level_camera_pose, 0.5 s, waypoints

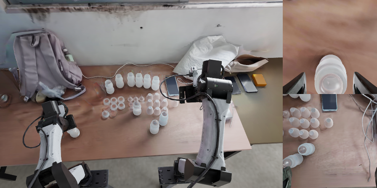R 216 608 393, 0 88 48, 100 -2 4, 98. L -392 809 345, -19 90 38, 90 1 43, 55. Camera 933, -1 83 55, 100 1 0
R554652348500588548600498504098 L402702336481590538590501543055

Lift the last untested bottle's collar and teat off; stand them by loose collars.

L402705335482592536591501542037
